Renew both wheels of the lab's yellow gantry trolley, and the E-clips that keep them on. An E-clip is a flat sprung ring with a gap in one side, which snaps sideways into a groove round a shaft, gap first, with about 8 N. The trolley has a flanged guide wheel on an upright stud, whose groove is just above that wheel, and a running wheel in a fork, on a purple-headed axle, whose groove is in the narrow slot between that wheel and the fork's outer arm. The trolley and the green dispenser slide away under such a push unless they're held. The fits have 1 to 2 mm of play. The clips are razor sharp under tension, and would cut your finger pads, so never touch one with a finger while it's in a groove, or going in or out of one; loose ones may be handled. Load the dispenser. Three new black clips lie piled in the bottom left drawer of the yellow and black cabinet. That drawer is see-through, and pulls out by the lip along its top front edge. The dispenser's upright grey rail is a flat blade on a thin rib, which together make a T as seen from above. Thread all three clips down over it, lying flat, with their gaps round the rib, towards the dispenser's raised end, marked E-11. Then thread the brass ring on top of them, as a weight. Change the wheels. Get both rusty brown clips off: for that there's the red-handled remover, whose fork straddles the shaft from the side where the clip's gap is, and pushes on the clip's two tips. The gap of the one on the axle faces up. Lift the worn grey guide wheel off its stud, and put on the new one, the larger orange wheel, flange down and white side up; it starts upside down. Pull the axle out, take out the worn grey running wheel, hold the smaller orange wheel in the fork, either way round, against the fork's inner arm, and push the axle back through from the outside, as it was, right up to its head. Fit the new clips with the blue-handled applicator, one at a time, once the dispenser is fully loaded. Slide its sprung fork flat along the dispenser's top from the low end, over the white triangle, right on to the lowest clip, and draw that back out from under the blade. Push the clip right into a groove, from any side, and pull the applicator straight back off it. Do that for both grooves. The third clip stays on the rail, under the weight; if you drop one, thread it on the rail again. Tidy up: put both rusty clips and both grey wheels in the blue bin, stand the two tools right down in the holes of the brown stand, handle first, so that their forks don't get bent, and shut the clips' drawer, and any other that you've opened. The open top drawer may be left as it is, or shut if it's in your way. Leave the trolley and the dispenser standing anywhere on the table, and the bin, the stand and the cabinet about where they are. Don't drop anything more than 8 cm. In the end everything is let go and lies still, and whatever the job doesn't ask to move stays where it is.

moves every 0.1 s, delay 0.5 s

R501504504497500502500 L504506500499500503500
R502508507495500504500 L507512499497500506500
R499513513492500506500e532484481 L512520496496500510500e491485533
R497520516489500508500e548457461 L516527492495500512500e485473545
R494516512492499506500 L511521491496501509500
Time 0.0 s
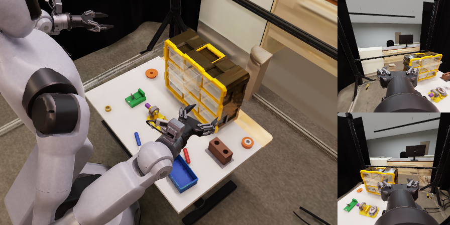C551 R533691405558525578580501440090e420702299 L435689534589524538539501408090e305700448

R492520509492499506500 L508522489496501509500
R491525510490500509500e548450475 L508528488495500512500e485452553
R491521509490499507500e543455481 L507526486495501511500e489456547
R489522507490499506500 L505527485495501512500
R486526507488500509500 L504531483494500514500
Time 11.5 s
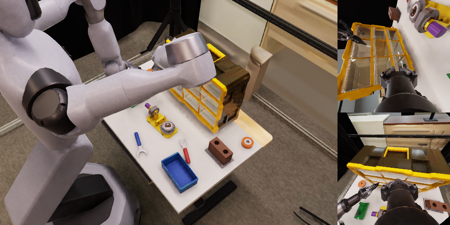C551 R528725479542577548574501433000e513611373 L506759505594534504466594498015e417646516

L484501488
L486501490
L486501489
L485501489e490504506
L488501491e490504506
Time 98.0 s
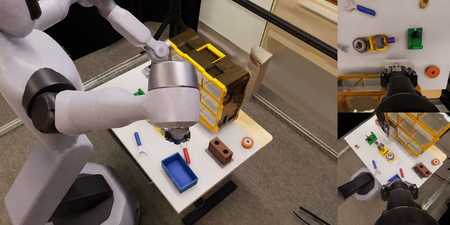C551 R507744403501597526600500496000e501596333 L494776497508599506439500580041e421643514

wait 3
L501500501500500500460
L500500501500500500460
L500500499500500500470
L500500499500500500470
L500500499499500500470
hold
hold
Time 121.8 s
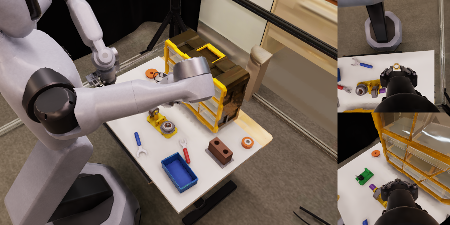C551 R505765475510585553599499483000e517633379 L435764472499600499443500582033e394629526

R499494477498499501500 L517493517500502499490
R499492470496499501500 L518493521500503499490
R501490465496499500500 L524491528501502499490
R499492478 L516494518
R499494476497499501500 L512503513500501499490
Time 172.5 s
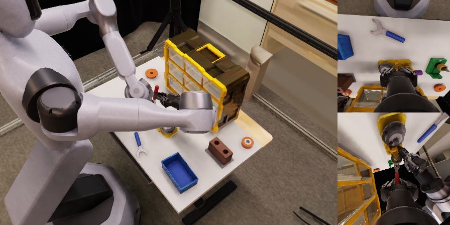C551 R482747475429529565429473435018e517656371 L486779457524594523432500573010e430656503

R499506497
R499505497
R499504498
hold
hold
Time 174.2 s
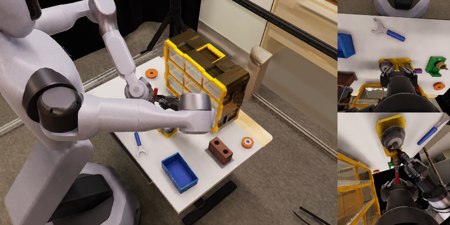C551 R481748475429529564429472435018e517655371 L487775457526594523432501573020e429652505

R503493495496499494490 L487483505
R506495490495498492490 L484487508496497501500
R511502481491498487490 L477484515492492501500e461497528
R509496489495499491490 L485488511495494500500e471500520
R508500486495499492490 L488495504493493500500
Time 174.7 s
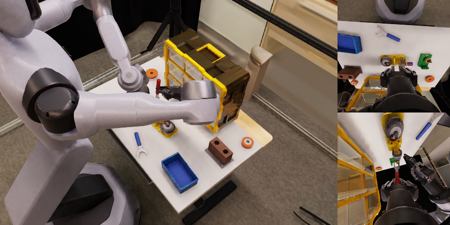C551 R486738475434543562426476437018e519640369 L482757458526594523432501573020e424642510

R512508476491499488490 L487497504488489500500
R516507474490498485490 L486497508487485501500
R514508473490497485490 L486497506487485501500
R513512471489497486490 L487497505487485501500
R513514471489497486490 L487498506488485502500
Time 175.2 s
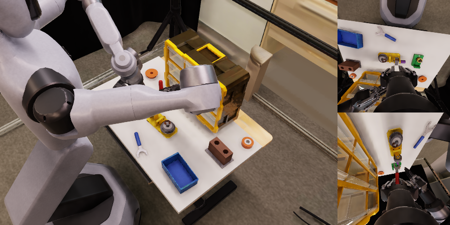C551 R490738468441560554424482437018e517626367 L476749463525595517425508566020e411639519

R507508483494498492490 L491500502493492501500e485499505
R507508482494498492490 L491501503494491501500e486497504
R513515475491498488490 L488500505491487503500
R507510482494498492490 L491500505493491502500
R506511481494498493490 L492501504494491502500
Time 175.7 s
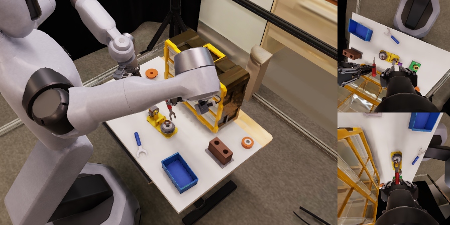C551 R499745454459583538423491437018e515615367 L471746468522598501410520540020e395641527

R512516475491497489490 L489500503492487503500
R508511481493498492490 L491501504494490502500
R507512482493498492490 L492501504494490502500e487496502
R512518476490497489490 L489501504492486503500e485495502
R506514481493498492490 L491501507495490502500
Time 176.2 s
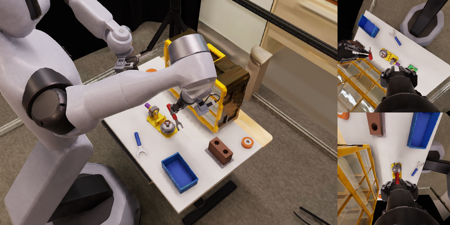C551 R504750444472592527424496435018e512609371 L468744470521598494405522521020e386642529

R506515481493498492490 L491501506495490503500
R509521475490497490490e496504524 L489500505493486504500
R504517482492497493490 L492502505495489503500
R505518481491498492490 L491502504495489503500e490495501
R510523478489498489490 L489501504493485503500e487493501
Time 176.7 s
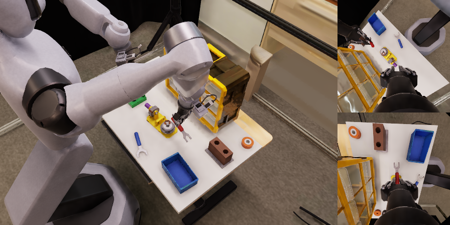C551 R509757435487598513426499433018e510607377 L466743472521597487402521500020e379641530

R502518484493498494490e503516510 L491501507496490503500
R503519486493498494490e504520509 L490502505496489503500
R507524485490498490490 L488501506495484504500
R501526489490497491490 L486501508494482505500e484496500
R499521494492498494490 L487500506494482504500e487490500
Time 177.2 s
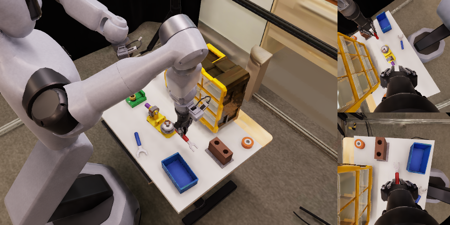C551 R515767424507600495429502429018e508610388 L462741476521596482405515474020e372641531

R500516498496499496490e500520510 L487500510496482504500
R499515501e503517502 L485501509497482504500
R499512500 L484501512498482504500e502457495
R500509500 L483501511498483505500
R500505501 L484501512499482504500
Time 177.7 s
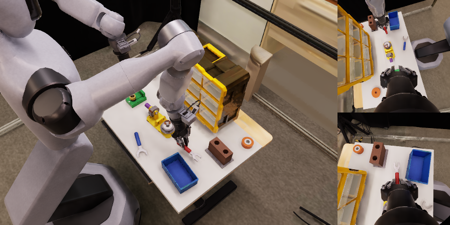C551 R518777417521596481432500426018e508620398 L458740480521596479415507447020e365637531

R499503501 L484501511499482503500e498474494
L482502511500482503500e496476494
L483502512501481503500
L482502510500482502500
L482502510500482501500e486493496
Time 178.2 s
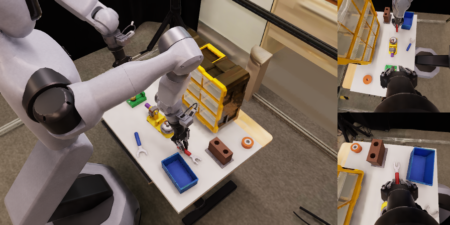C551 R518782417523595480433501426018e508626400 L453738485523596482438500421020e363622529

L476504516501485501500e480493495
Re503502495 L471504520501489501500
Re503503495 L478504513499493501500
L482505510499497501500e488492495
L481506511e492486494
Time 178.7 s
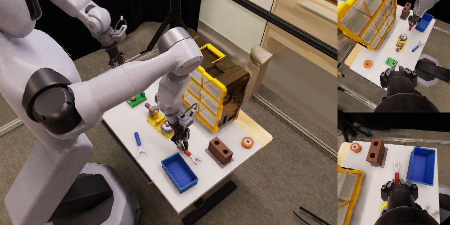C551 R518783417523595480433501426018e508626400 L446738492526596491469499405020e357615526

L480507513
L484507510
L487506508e501487495
L489507505e510480495
L489507505
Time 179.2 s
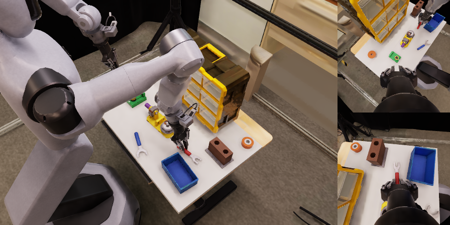C551 R518783418523595480433501426018e509627399 L437739500526596495478501402020e348613524

L489508502
L492507502e514485497
L492507502e520479496
L490507504
L492506501
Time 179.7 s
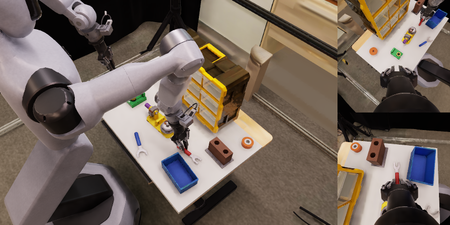C551 R518783418523595480433501426018e509627399 L432741504526596495478501402020e347607521

L496503499e506496499
L497503499e506496499
L496503499
L496503499
L496503499
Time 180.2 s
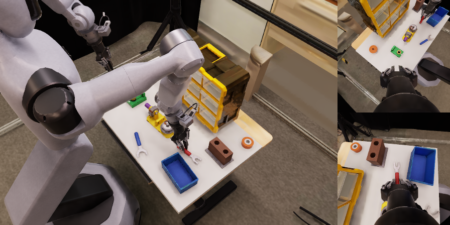C551 R518783418523595480433501426018e509627399 L429743506526596495478501402020e351602520

L497502499
L497502499
L497502499
L497503499
L497503499
L497503498
L496503498
L496503498
R499500499500500500519 L497503498
R499500499500500500519 L497503498
R500499500500500500515 L496503498
R504498503 L496503498
R504498503 L497503498
R504498503 L497503498
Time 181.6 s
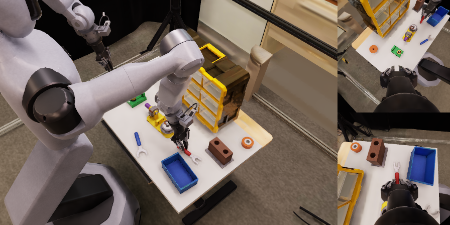C551 R518783417523595480433501426019e509627399 L430743506526596495478501402020e352601520

R503498503 L496503498
R503492503501501499500 L496503498
R503487503502503499500 L497503498
R504487503504508500500 L497503498
R504490503506513500500 L496503498
R504490503507516500500 L496503498
R502490503507517500500e503489486 L496503498
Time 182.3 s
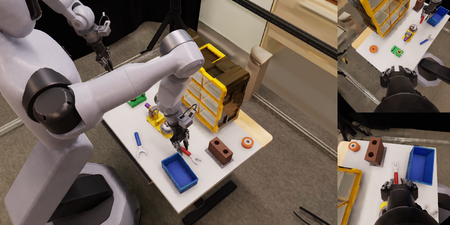C551 R516783416522595479432500426035e510627398 L430743506526596495478501402020e352601520

R503490503507517500500e500486491 L497503498
R505490502507516500500 L497503498
R506491500507517501500 L497502498
R504491502507518501500e500488490 L497502498
R504491504506518501500e497486497 L498502499
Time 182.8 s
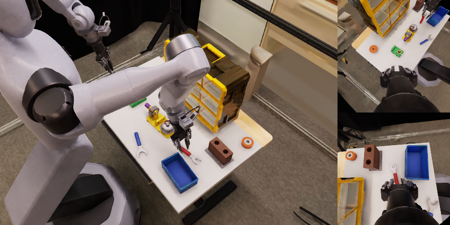C551 R516779417516597484416505446035e512624389 L430743506526596495478501402020e352601520

R506491501505517501500 L498502499
R506493500505518501500 L498502499
R505493502506518502500e500492489 L498502499
R504492503506517502500e499491493 L498502499
R507492500504517502500 L498502499
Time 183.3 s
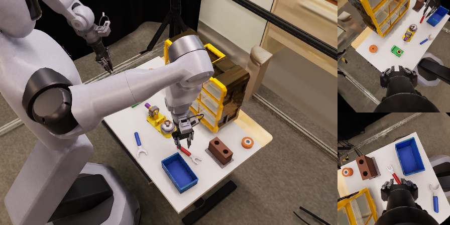C551 R516775417509599491403507476035e514620383 L429743506526597495479501402020e352601520

R505494500504518503500 L498502499
R506494502504518502500
R506494503504518502500e501497489
R506495503504518503500e500496491
R508495500503518503500
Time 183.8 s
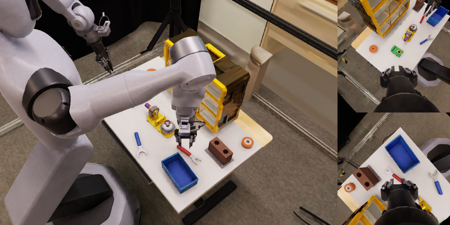C551 R517773416502600497400502510035e514618377 L429743506526597495479500402020e352601520

R507496500503518503500
R507496502503518504500
R506496502503518504500
R506497500502518504500
R504498500502518505500
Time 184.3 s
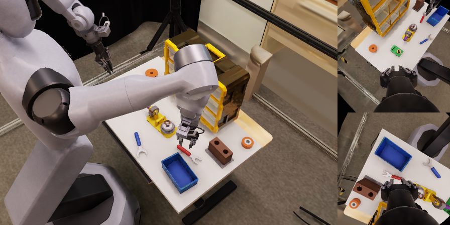C551 R517772415494600503410493542035e515618369 L429744505525597495479500402020e352602520

R505498501502518505500
R505498500501518505500e500501494
R505499500501517506500e500501496
R506499499500517506500
R506500499500518506500
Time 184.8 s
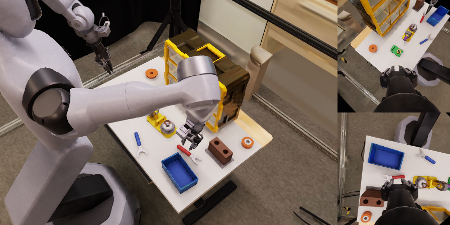C551 R518770416488599511430484569035e516619362 L429744505525597494479500402020e352602520

R505501499500517506500
R505501499500517506500
R505500500499517507500
R504500499499517507500
R505501500499517507500
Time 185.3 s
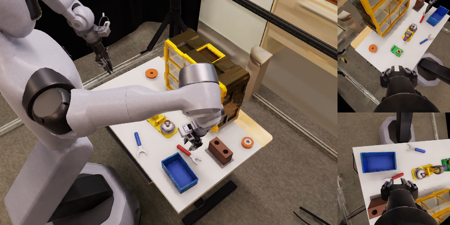C551 R519770416480596517459476588035e517621358 L429744505525597494479500402020e352602520

R504502499499517508500
R505502500499516507500
R505503499498516507500
R504503500498516508500
R505503499498516509500
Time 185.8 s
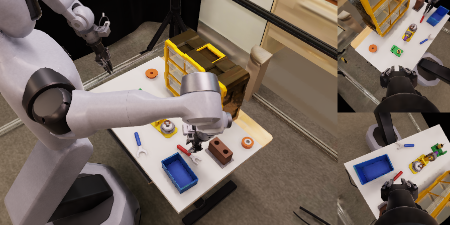C551 R519771415473593523493474596035e517625355 L429744505525597494479500402020e352602520

R505503499498516509500e501514491
R505505499497516508500e501515490
R504505501497516509500
R504505501497515509500
R505506500497515509500
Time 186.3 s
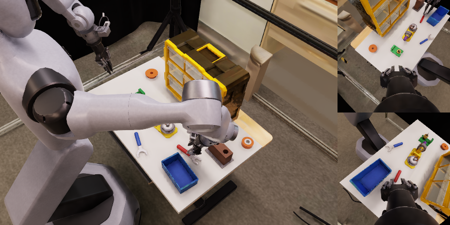C551 R519773415466589530527479594035e518630353 L429744505525597494479500402020e352602520

R504506500497514509500
R504506500497512508500e500516493
R504506501497509505500e499514493
R503505502499507503500
R502501502500503502500
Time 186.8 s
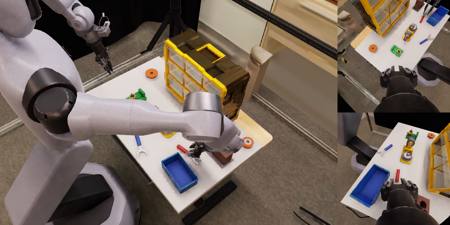C551 R520776415460584536556492583035e518637351 L429744505525597494479500402020e352602520

R503500500
R504498502
R502498502
R501498502
R501498502
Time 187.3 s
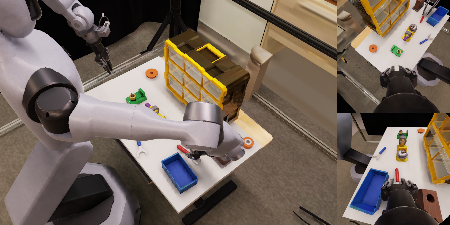C551 R520779414457582538567501574035e518642349 L429744505525597494479500402020e352602520

R502498502
R501498502
R501498502
R502498502
R501498502
R501498502
R502498502
R501501502
R501504503
R501506503
R502506503
R502505502
R502502502500500499465
R502499502500500499465
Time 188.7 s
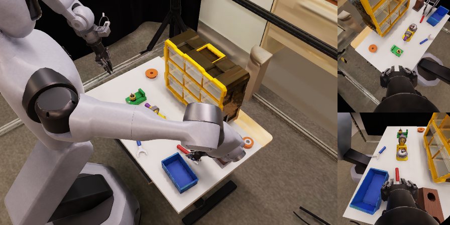C551 R520780414457582538567501574035e518644350 L429744505525597494479500402020e352602520

R502498502500499500477
R502498502501499500483
R503498502501500499483
R502498501500500499483
R501498501
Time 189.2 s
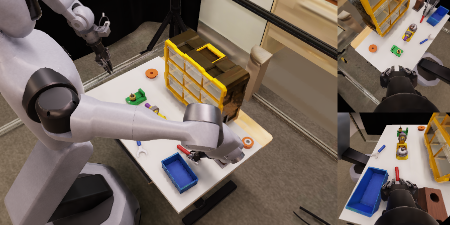C551 R520783414457582538568501574018e518646351 L429744505525597494479500402020e352602520

R502498502
R502498501
R503498501
R503498501
R503498501
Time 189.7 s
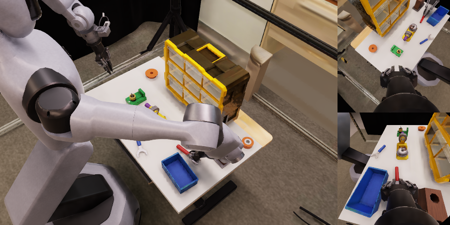C551 R520783415457582538567501574018e518646351 L429744505525597494479500402020e352602520

R503498502
R503498502
R502498501
R502498501
R502498501
R502498501
R502498501
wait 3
R500491500 L506501506500499497540
R500482500 L512503512499497495540
R500478501501498498490 L517507519499497495540e506507504
R500479500501496495490 L523508524500497494536e511509506
R499483501501497495490 L520507522500497495525
R500485502501495494490 L519508521499497496512
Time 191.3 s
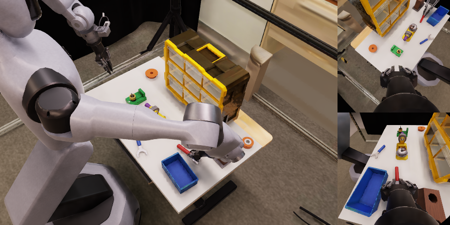C551 R521782415457582538567500574018e518644351 L429744506526596495479500402026e352602520

R501487501501493492490 L523509524499498495500
R502486502501493491490 L525509526500498495500
R502487501501493490490 L524511526500497496500
R503487502501492490490 L525511525500497496500
R502487502501493491490 L524512525500498496500e512518507
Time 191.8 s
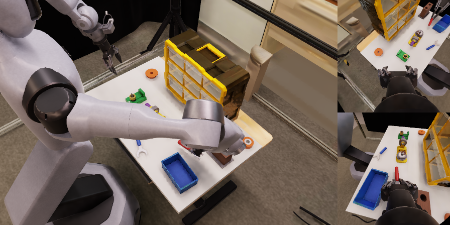C551 R522772415462585536562495578018e517635346 L440747516536593494484500401087e356607523

R504487502501493491490e495489488 L524513524500498495500e512520507
R504488501501492491490e495490488 L524514524500497495500
R504487504502493491490 L523515523499497496500
R505487504502493490490 L524516522499498495500
R505488502501492490490 L523519522500498495500
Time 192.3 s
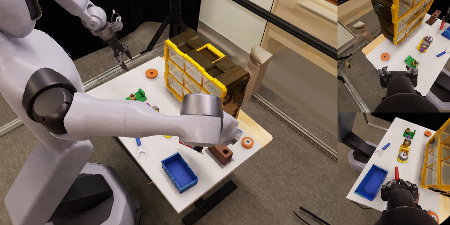C551 R525765415474591533549483586018e516627342 L452752528544590495488501401087e363614526

R504489502501492491490 L520520520500497496500
R506487503502491489490 L520523516500497496500
R508486502502490486490 L519527513500498496500
R508485503502489486490 L512526507
R507485503502489486490 L507521504500499499500
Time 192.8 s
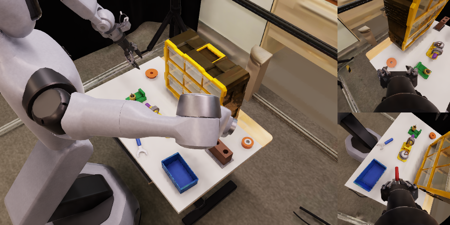C551 R528760415487594531532474591018e514621338 L465760539552585496493500400087e372623529

R509486502502489486490 L504510501e502512501
R508487503501489486490 L501503500e497506501
R509488502501489486490 L501499502
R508488503502489486490
R509489502502490486490
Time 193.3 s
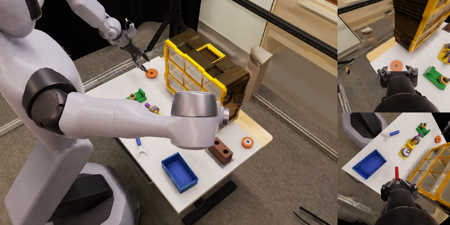C551 R534753416505594533507467594018e511616334 L473772545557582498496500400087e380633530

R507490502501489486490
R508490502501489486490
R508491502502489486490
R508493502502489486490
R507495501501489486490
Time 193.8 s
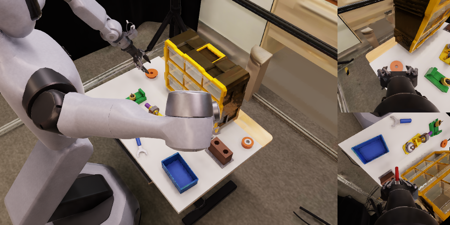C551 R540747417522590538481466592018e508612331 L473772544557582498496500400087e381636530

R507496501501489486490
R507497501501489486490
R506499500501489486490
R505502500501489486490
R504506499500490487490
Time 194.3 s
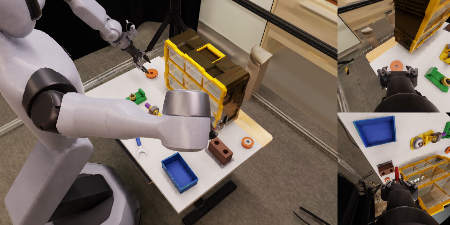C551 R547741419539579547451474584018e507610330 L473772544557582498496500400087e381636530

R504509499500490487490e506518499
R503511498500491488490e506524493
R502512497501493491490
R501508500501496495490
R500508499e499517486
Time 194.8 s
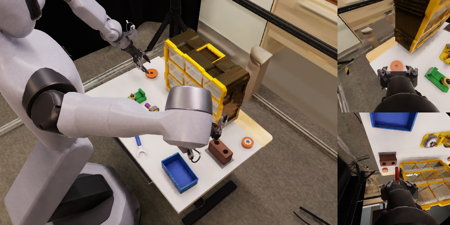C551 R551739420548566558430489571018e509612332 L473772544557582498496500400087e381636530

R499508501500499499490e497519480
R500508500
R500508500
R500506500e498513490
R499504501e497511489
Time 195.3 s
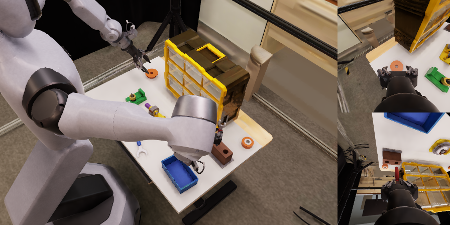C551 R552743420550558564422499562018e511619331 L473772544557582498496500400087e381636530

R500501500
hold
hold
hold
R499504500500499499490 L502507499
